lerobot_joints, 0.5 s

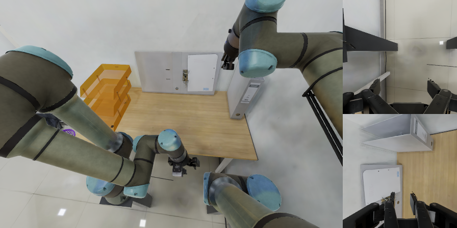R joints 88 -113 106 -118 -90 -89, 462 -186 456, 57 -2 -82, -82 3 -57, 32. L joints -3 -100 151 -157 -90 -90, 116 -39 57, -1 -25 -97, 4 97 -25, 88. Camera -102 -11 771, 63 9 -77, 9 -100 -5
{"right_j1.pos": 88.3, "right_j2.pos": -113.2, "right_j3.pos": 105.8, "right_j4.pos": -118.3, "right_j5.pos": -90.3, "right_j6.pos": -88.9, "right_grip.pos": 36, "left_j1.pos": -3.3, "left_j2.pos": -99.8, "left_j3.pos": 151.0, "left_j4.pos": -156.9, "left_j5.pos": -89.9, "left_j6.pos": -90.3, "left_grip.pos": 100}

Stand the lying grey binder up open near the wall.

{"done": true}
